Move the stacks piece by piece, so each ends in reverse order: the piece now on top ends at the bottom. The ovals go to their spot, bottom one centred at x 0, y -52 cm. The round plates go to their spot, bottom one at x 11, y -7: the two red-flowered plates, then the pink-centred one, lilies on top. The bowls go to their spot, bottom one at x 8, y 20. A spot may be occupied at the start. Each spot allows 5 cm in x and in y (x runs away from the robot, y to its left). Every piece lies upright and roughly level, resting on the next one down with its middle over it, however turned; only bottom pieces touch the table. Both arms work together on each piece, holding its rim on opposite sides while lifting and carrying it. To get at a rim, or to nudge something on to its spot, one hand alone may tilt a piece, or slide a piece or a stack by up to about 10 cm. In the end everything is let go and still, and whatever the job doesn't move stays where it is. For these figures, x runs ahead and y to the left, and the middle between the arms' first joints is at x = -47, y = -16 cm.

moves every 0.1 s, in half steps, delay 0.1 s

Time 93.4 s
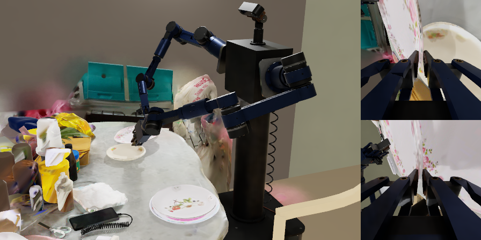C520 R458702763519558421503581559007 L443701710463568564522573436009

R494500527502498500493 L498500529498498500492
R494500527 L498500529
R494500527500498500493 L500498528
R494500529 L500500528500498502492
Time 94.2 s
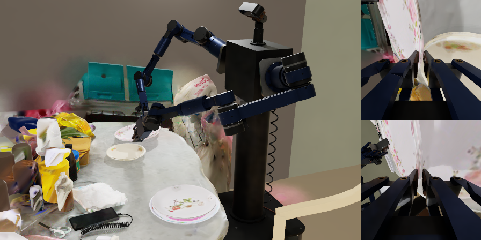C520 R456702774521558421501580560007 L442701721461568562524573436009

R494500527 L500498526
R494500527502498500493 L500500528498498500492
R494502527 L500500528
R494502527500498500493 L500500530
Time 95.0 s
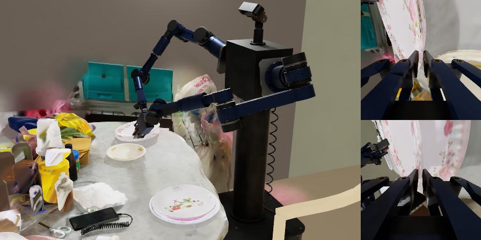C520 R453702786524559423498580560007 L442701732459568561527573437009

R496504527500498500493 L502504528
R496508525 L502508526
R493512523500498500493 L500512526498498500492
R495514523 L502512526
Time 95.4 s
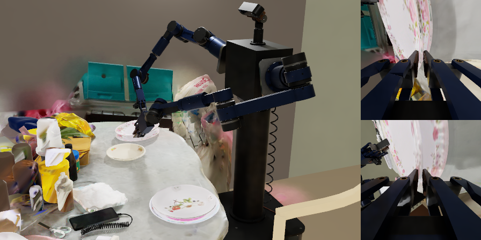C520 R452703792525559423497580560007 L442703737458568560528573438009

R498516514 L503514518
R499520506 L501518510
R500518502500498498493 L501518504
R500514502 L503516504
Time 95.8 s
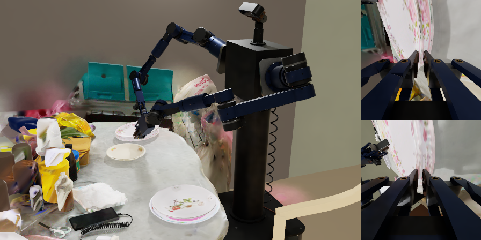C520 R451707794525559423497580560007 L442706740457568559529572437009

R500510500 L503512504
R500508500 L503508504
R502504500500500500514 L500502500500500502514
R502500500500500500506 L500498500500500502505
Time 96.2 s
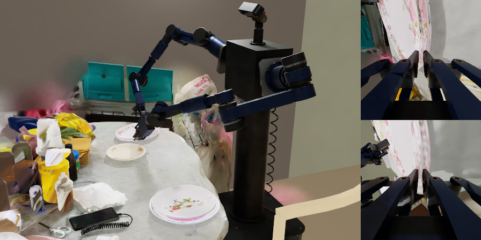C520 R451708795526559423496580560008 L442708740457568559529573438009

R500496500500500500505
R500496502 L500496500
R499496504 L502494498
R497494507 L505492495
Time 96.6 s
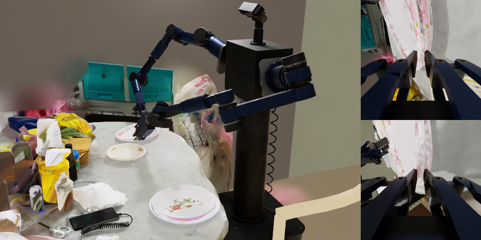C520 R451708795526558423495580559012 L442707741456567560529573438014

R496492511 L506488489
R494490515 L506486485
R494486517 L508482485
R493482519 L510480484
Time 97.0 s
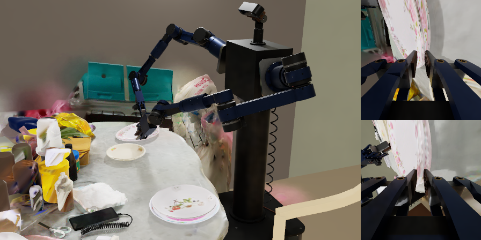C520 R451706797526558423495580559012 L444705739457568560529573438014

R493482519 L508480485
R496492511 L502488490
L499496496
hold
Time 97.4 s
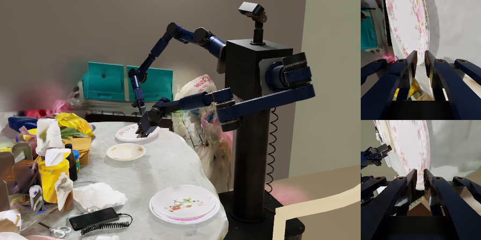C520 R450704800526558423495580559012 L446702737457568560529573438014

hold
R495500495 L502500490
R492500489 L507498479
R492500487502502500500 L508498473
R492500487 L508498471
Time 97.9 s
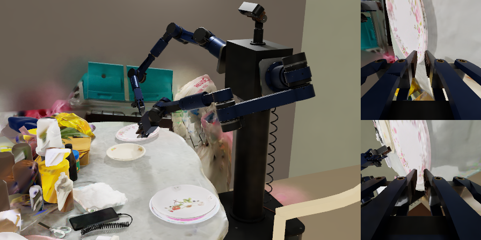C520 R449704799526559423496580560012 L446701734457568560528573438014

R492498485 L508498473
R489500483 L510498472
R489500483 L510500472502502502500
R489500483 L508500471
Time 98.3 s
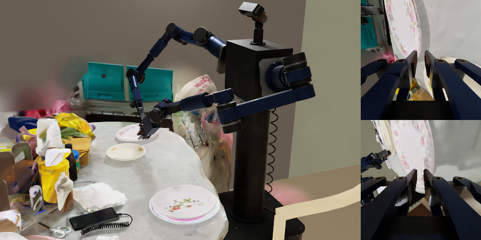C520 R447703796526559424496580560012 L448701729457567560528573438014

R489500483 L508500471
R491500483500502502500 L508498473
R491500483 L510500472
R491500483502502500500 L510500472
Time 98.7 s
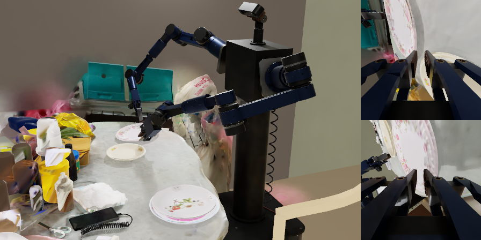C520 R445704792525560424496579561012 L450701723457567561527574438014

R489500483 L510498472
R491500483502500502500 L508498473502500502500
R491500483 L508500473
R491498483500502502496 L510500472
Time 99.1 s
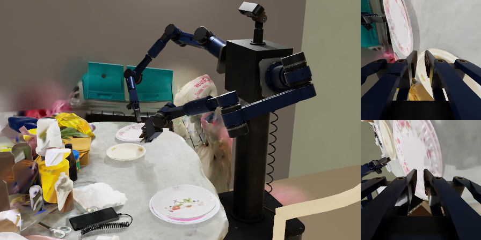C520 R443704789524561424496578562012 L452701717457566561527575439014

R489500483 L510498472
R491500483 L510498472
R491500483502502500500 L508498473
R491500483 L508500473500502502500
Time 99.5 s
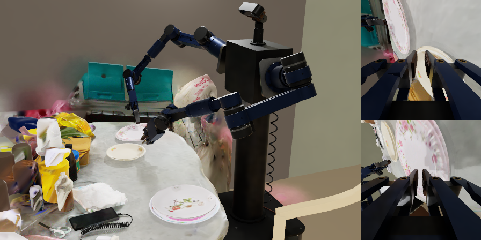C520 R441704786522561424496578562008 L454700712457566562527575439014

R491500483 L510500472
R489500483500502502500 L510500472
R489500483 L510498472
R491498483 L510498472502500502500
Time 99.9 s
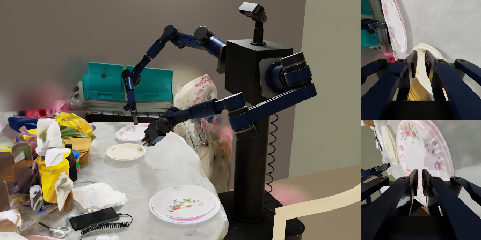C520 R439704782521562425496578563008 L456700706457565562526575439014

R491500481502500500500 L508498473
R491500481 L510500472
R491500483 L510500472
R491500483502502502500 L510500472
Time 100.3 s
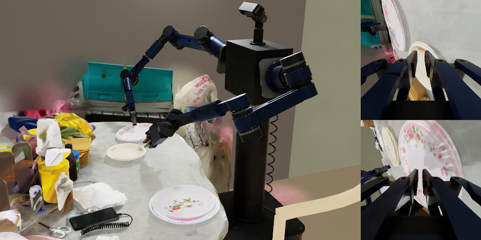C520 R437704778521563425496577564008 L458700700456564563525576440014

R491500483 L508498473
R491498483 L508498473
R489500483 L510500472502500502500
R491500483500502500500 L510500472
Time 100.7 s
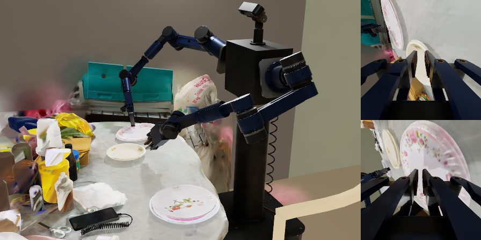C520 R435704775520564426496576564008 L460699695456564563525576440014

R491500483 L510500472
R491500483502502502500 L510498472
R491500483 L510500472
R491500483 L510500472
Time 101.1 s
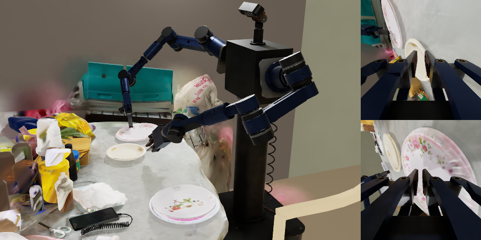C520 R433704772518565426497576565008 L462699689456563563525577441014

R491500481 L510500472502502500500
R491500481502502500500 L510498472
R493500483 L510500472
R493500483 L508500473500500502504
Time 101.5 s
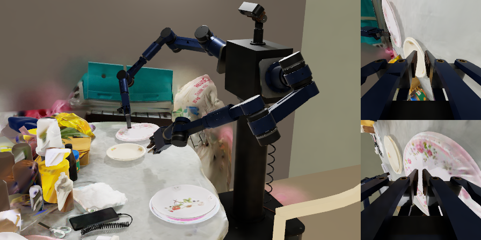C520 R431704768518565427497575566008 L464699684456563564524577441014

R493500481500502502500 L510498472
R491500483 L510500472
R493500483 L510500472
R493500481 L510498472502500502500
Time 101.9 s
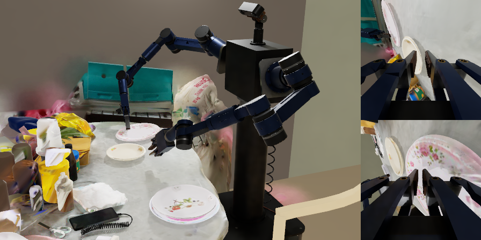C520 R430704765517566426497575566008 L466699678456562564523577441016

R493500481 L510498472
R493500483502502500500 L510500474
R493500483 L510500474
R493498483 L510500472
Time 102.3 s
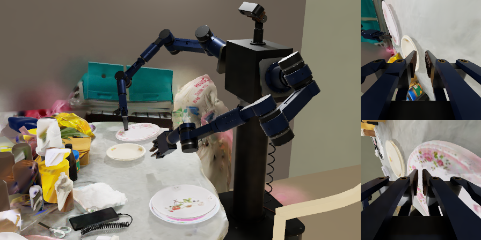C520 R428704761516566427497574567008 L468698672455561565523578442016

R495500481 L510500472
R493500481502500502500 L510498472
R493500481 L510498472
R493500481500502502492 L510500472502500502500
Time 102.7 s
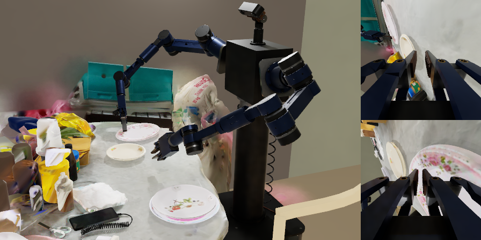C520 R427704757515567428497573568008 L470698667455561565523578442016

R497500480500502500492 L510500472
R495500482 L510500472
R495500481 L508498473
R495500481502502502500 L510500472
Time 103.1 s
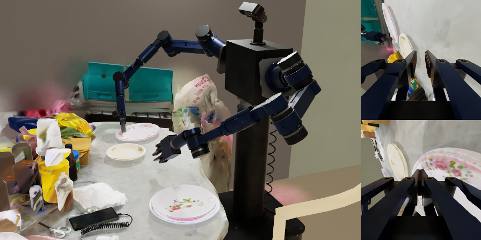C520 R425704753514568428497573568000 L472698661455560566522579443016

R495500481 L510500472
R495500482 L510500472
R495500482 L510498472502502502500
R495500481 L510498474
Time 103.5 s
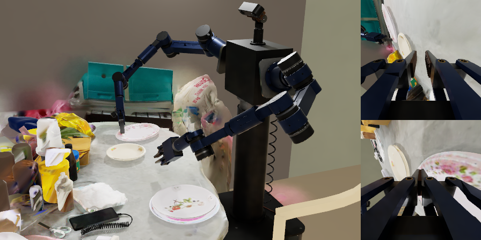C520 R424704750513568428497573569000 L474698655455560566521579443016

R495500481502502500500 L510500472
R495500481 L510500472
R495498481 L510500472
R495500481500502502500 L510500472
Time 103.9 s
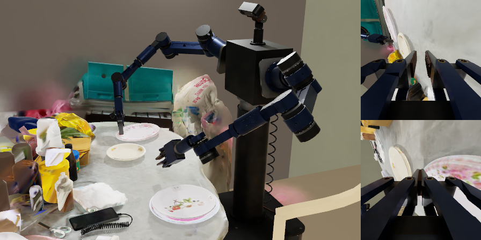C520 R423704746513569429498572569000 L476698650455559567521580443016

R495500482 L510498472
R497500482 L510498472
R495500481 L510500474
R495500481502500500500 L510500474502500502500
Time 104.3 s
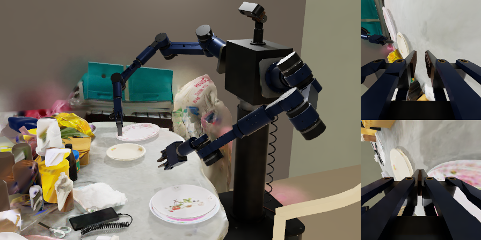C520 R422704742512569429498572570000 L478697644455559567521580443016

R493500481 L508498473
R493500481500502502500 L510500472
R495500481 L510500474
R495500482 L510500472
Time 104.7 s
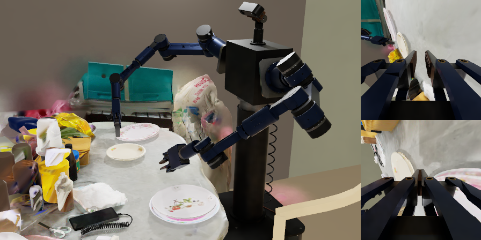C520 R420705738510570429498571570000 L480697639455558567521580444016

R495500481 L510498472
R495500481 L510498472500500502500
R495500482502502500500 L510500472
R493500483 L510500472
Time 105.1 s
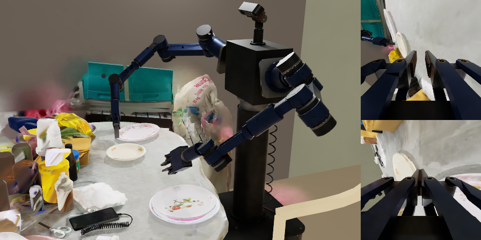C520 R419705735510570430498571570000 L483697633454558568520581444016

R493500481 L510500472
R493500481502500502500 L510500472502502500500
R493500481 L510500472
R493500481 L508500473
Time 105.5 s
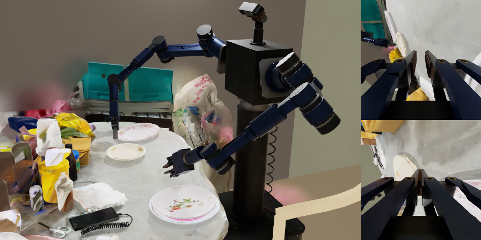C520 R418705730509571431498570572000 L485697627455557569519581445016

R495500482500502500500 L510500474
R495500482 L510498472
R493500483502502502500 L510498472
R493500481 L510500472500500502500
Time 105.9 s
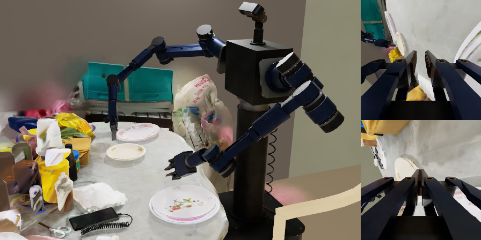C520 R417705727508572431498569572000 L487696622455557569519581445016

R493500481 L510500472
R493500481 L510500472
R493500481500502500500 L510500472
R493500483 L510500474
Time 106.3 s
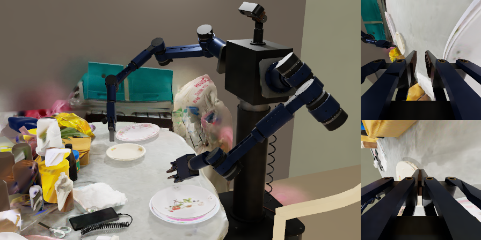C520 R415705724507572431498569572000 L489696616455557569519582445016

R495500482502502502500 L510500474500500502500
R493500481 L510498472
R493500481 L510500472
R493500483 L510500472502500500500
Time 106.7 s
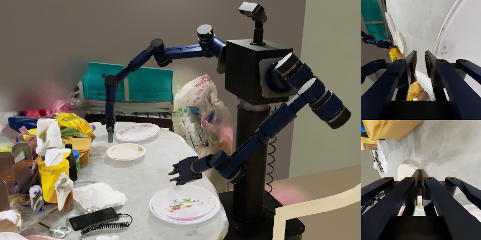C520 R413705720506573432499568573000 L491696611454556569518582446016

R493500483502502500500 L510500474
R493500481 L508500473
R493500481 L510498472
R493500481 L510500472500502502500
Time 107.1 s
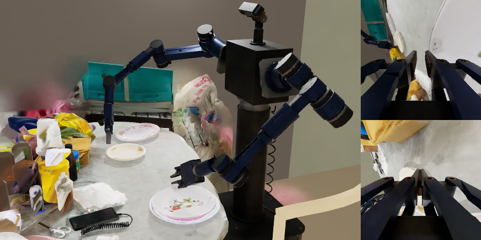C520 R411705716505574433499568574000 L493695605455555570518583447016

R493500483502502502500 L510500474
R493500481 L510500474
R493500481 L510500474
R495500482 L510500472
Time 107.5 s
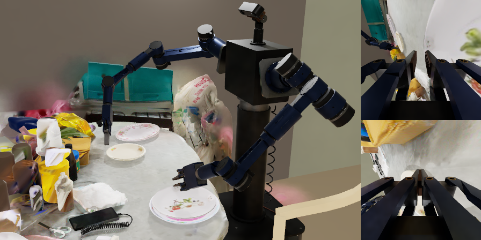C520 R410705713504574433499567574000 L495695600455555570517583447016

R493500483502502502500 L510500472500500502500
R493500481 L510500472
R493500481 L510500472
R493500483500502500500 L510500474
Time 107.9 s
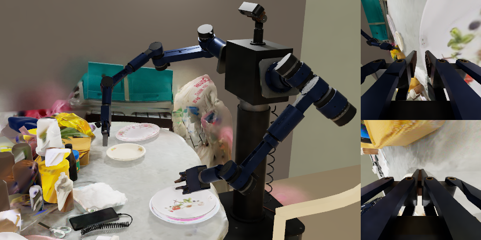C520 R408705709503575434499566575000 L497695594454554571516583447016

R493500483 L510500474502500500500
R493500481502502500500 L510500474
R493500481 L510500472
R495500481 L510500474
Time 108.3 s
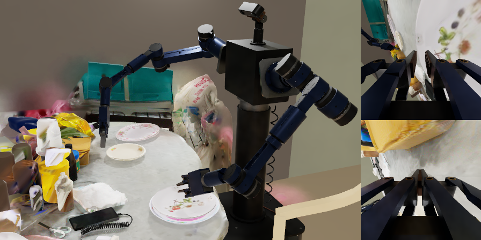C520 R406705706501576435500565576000 L499695588454554571517584448016

R493500481 L510500474500502502500
R493500481 L510500474
R493500483 L508500474
R497504482500500502500 L508500473
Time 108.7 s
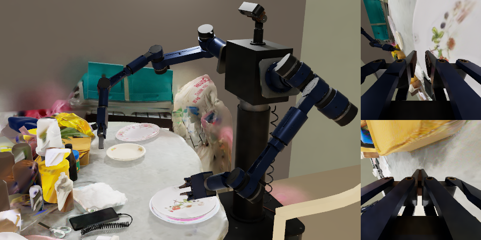C520 R405705702501576435500565576000 L501694582454553571516584448016

R500508484 L510500472
R500510484 L510500474502500502500
R498510484 L510500474
R500512484 L510500474
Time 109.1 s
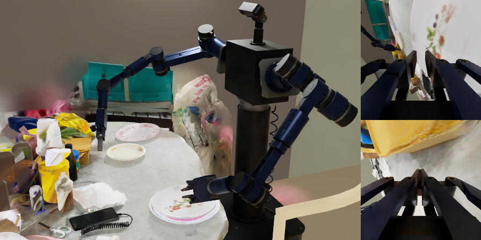C520 R404707698501576435499565576000 L504694576454552572515585449016

R500510486502502500500 L510500474
R504512487 L510500474
R504514487 L510500474
R504516487 L510500474
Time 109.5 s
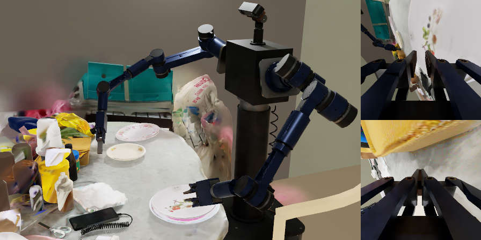C520 R404709696500577436500564577000 L505694571454552572515585449016

R506516489 L510500474502500502500
R506516489 L510500472
R504516489 L510502474
R505508493 L509500476
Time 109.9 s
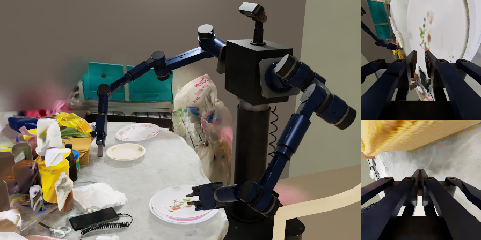C520 R405712694500577436500564577000 L507693565454551573514585450016

R504502497 L509500476
L509500478500502502500
L507500481
L506502483
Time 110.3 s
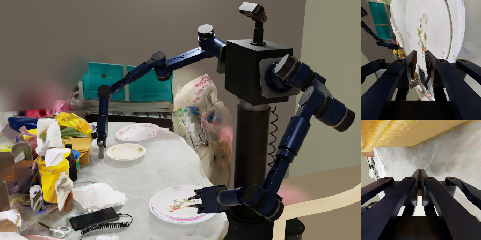C520 R406713693501576436500564576000 L509693560454550573513585450016

L506500485
L506500487
L504500487
L504500489
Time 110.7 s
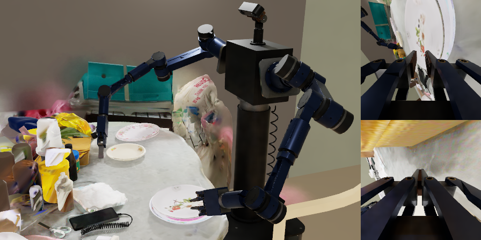C520 R406713693501576436500564576000 L510693557454550573513585450016

L503500491
L503504493
L503506493
L501506494
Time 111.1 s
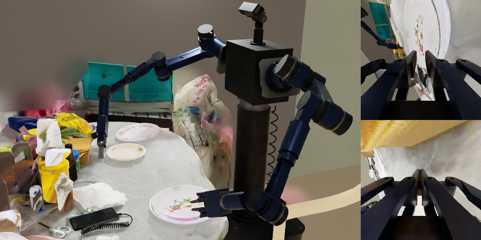C520 R406713693501576436500564576000 L511693555454550573513585450016

L501504494
L501504496
L501504496
L501504496
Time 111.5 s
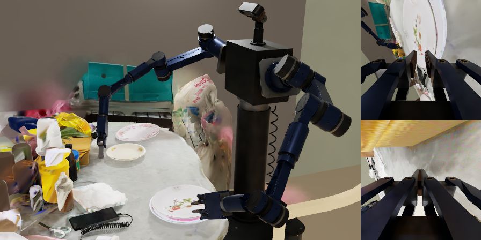C520 R406713693501576436500564576000 L511694554454550573513585450016

L501504496
L502504498502500500500
L502504498
L501504496
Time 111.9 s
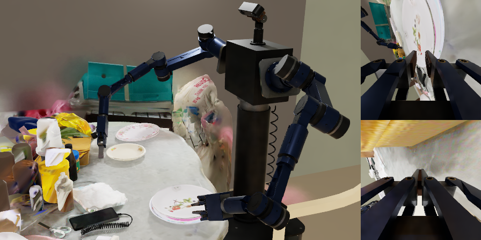C520 R406713693501576436500564576000 L511695553454550573513586450016

L501504496
L502504498
L502504498
L501502496
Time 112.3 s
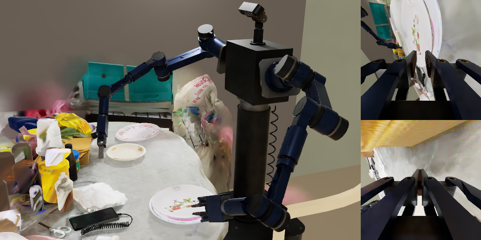C520 R406713693501576436500564576000 L512695552454550573513586450016

L501504496
L499504496
L500502500
hold
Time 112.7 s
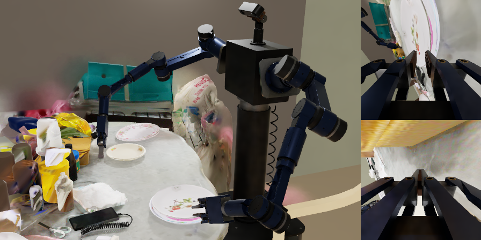C520 R406713693501576436500564576000 L512696552454550574513586450016

hold
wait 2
R502500498
R506500497
R514500500
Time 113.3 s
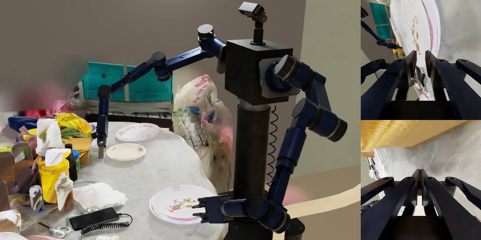C520 R406713693501576436500564576000 L512696552454549574513586451016

R523500503
R523500507
R523500507
R521500507
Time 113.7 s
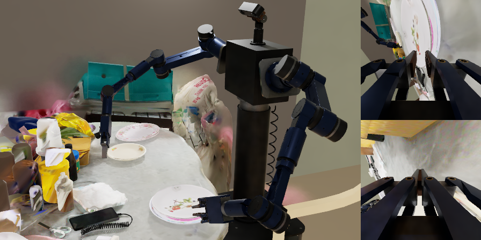C520 R410713693500576435500565576000 L512696552454549574513586451016

R523498507
R525500506
R523500507
R525500506
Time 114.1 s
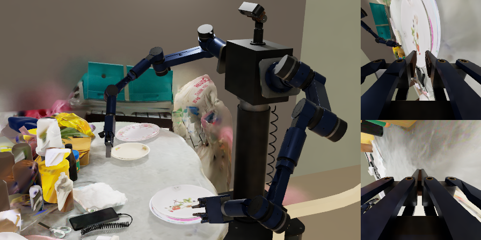C520 R415713694500576435500565576000 L512696552454549574513586451016

R525500506
R525500506
R525500506
R525500504
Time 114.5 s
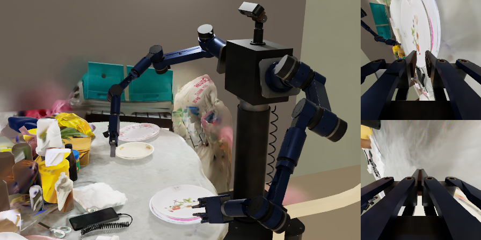C520 R420713695500576435500565576000 L512696552454549574513586451016

R523500505
R525500506
R525500506
R525500506
